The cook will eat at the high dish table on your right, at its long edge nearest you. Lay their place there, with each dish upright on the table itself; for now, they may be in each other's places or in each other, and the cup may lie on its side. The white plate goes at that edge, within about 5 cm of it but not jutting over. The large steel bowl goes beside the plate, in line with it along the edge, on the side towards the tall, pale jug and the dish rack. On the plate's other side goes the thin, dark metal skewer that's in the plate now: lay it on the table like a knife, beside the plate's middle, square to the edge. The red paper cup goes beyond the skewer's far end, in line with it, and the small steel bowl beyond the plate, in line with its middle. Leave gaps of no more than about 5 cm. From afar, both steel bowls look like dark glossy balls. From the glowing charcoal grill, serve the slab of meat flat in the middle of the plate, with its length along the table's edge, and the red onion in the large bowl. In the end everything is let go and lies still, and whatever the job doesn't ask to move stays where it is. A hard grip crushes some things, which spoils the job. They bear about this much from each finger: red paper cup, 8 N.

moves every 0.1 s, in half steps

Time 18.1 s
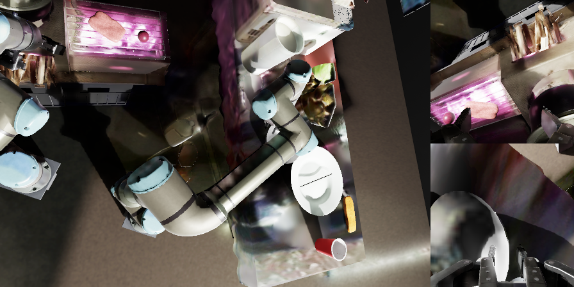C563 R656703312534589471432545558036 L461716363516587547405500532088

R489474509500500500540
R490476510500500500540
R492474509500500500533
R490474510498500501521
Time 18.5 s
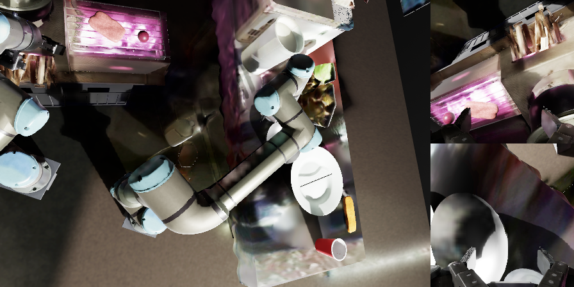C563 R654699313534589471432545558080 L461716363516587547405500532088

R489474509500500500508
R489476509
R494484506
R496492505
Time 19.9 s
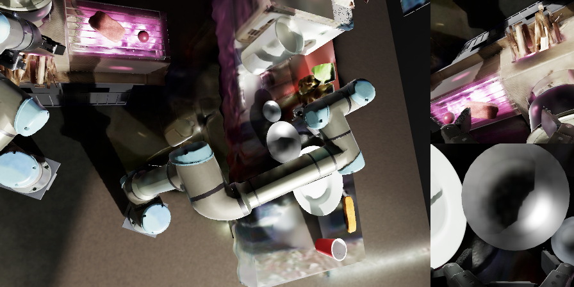C563 R687689311521598496429518568088 L461716363516587547405500532088

R712454419548500500500
R698450404544498493500
R671454396537498488500
R631462407530498488500
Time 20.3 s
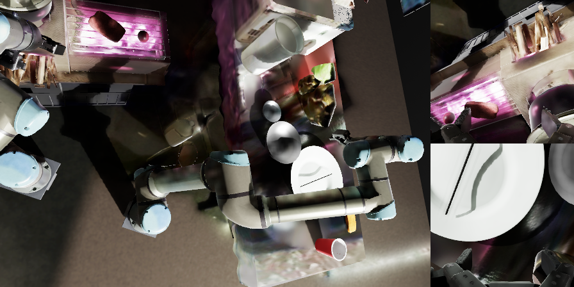C563 R721681294524594522429502570088 L461716363516587547405500532088

R581474436518498492500
R537488472509498495500
R509498495
hold
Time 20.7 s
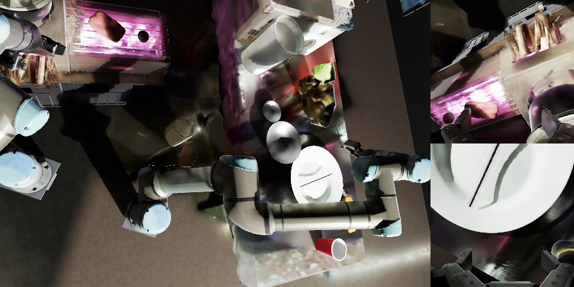C563 R729679288527592528428500570088 L461716363516587547405500532088

R498496501
hold
hold
hold
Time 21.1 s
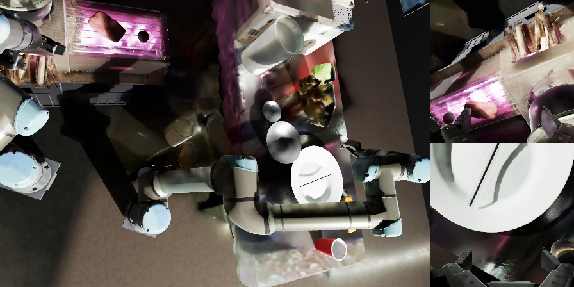C563 R729678288527592528428500570088 L461716363516587547405500532088

hold
R512518505
R542564513
R574620525
R587662531
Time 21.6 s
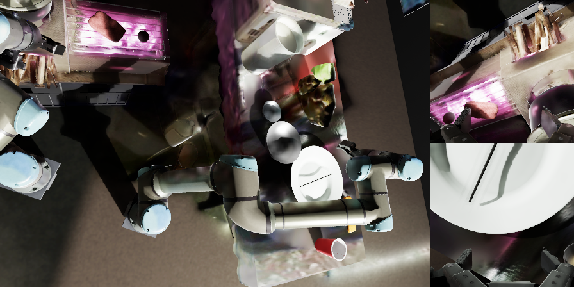C563 R737692291527592528428500570088 L461716363516587547405500532088

R574662529
R548620519
R520558507
R504516500
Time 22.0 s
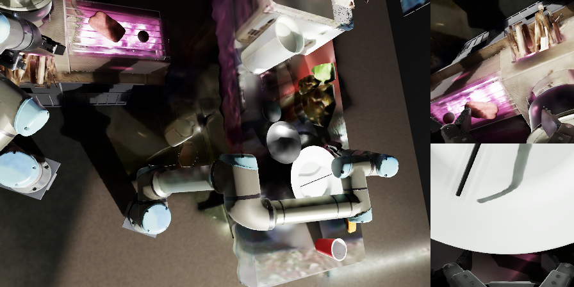C563 R745711294527592528428500570088 L461716363516587547405500532088

hold
hold
R501496497
R501496497
hold
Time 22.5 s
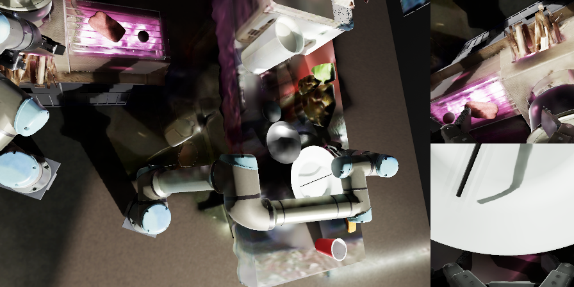C563 R745711294527592528428500570088 L461716363516587547405500532088

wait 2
R493498492
R485500486
R483500475500502500500
R487500473500504500500
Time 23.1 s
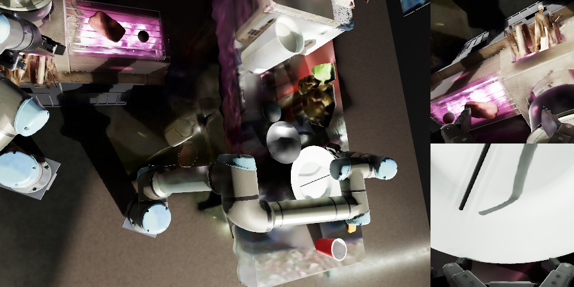C563 R743711292527592528429500570088 L461716363516587547405500532088

R492500477
R490502478500504500500
R488502475500506500500
R490500478
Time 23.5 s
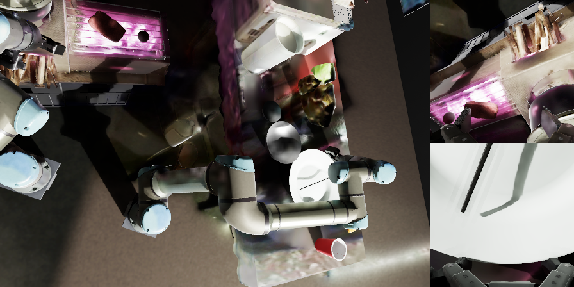C563 R741711287528592527431500572088 L461716363516587547405500532088

R489500476500506500500
R491500475
R489502476500504500500
R490502478500504500500
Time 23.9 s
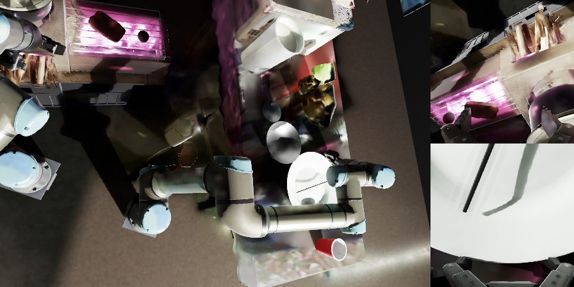C563 R739711283529592526433500574088 L461716363516587547405500532088

R487502477500506500500
R490500478
R490500478500504500500
R487500477500506500500
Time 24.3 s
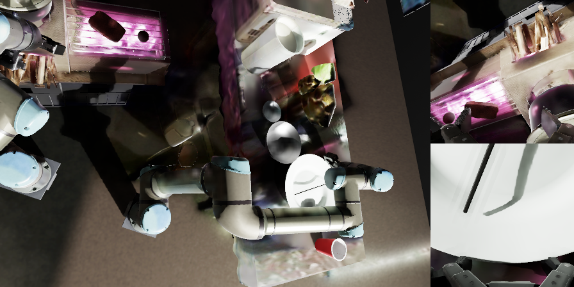C563 R737711279530592525435500576088 L461716363516587547405500532088

R488502479
R488502479500506500500
R486502476
R486502480501504502500
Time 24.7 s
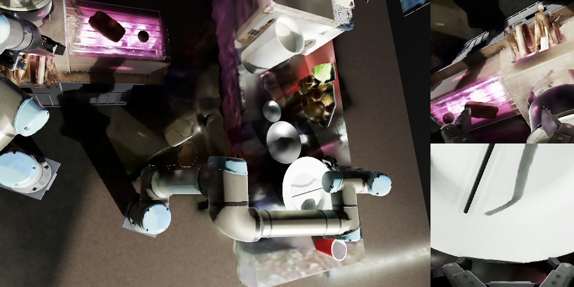C563 R735711276531592524438500578088 L461716363516587547405500532088

R486500480501504502500
R486500480501506502500
R486500480
R486502483500504500500
